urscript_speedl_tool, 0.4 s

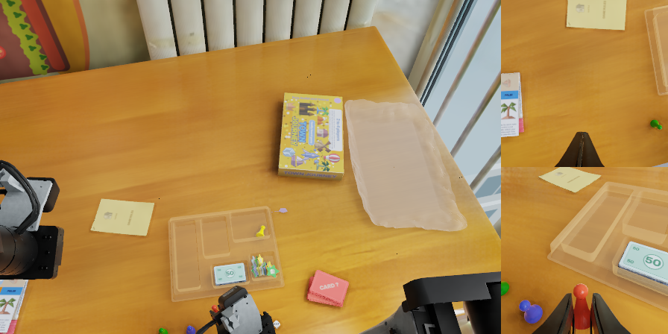R -54 781 227, -59 41 70, 78 8 61, 14. L -294 614 264, 1 93 36, 100 0 -3, 0. Camera 835, 0 83 56, 100 0 0

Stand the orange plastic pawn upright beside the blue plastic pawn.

speedl(in_tool([-0.039, -0.021, -0.001, 0.03, 0.10, -0.06]), a=5) # right
rq_move(255) # right
speedl(in_tool([0.000, 0.000, 0.000, 0.00, 0.00, 0.00]), a=5) # left
rq_move(255) # left
